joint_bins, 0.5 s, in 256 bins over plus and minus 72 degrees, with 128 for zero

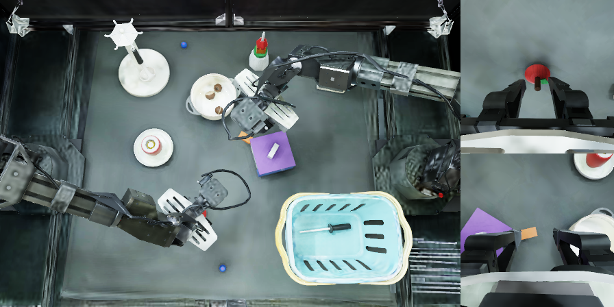R joints -26 8 14 31 55 -88, 103 -41 127, -28 40 -88, 69 72 11, 38. L joints -20 17 20 18 48 -78, -99 79 35, 18 -18 -97, 71 71 0, 34. Camera -120 0 850, 21 0 -98, 0 -100 0

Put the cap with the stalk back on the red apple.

122 125 136 131 141 105 158 128 128 128 128 128 127 0
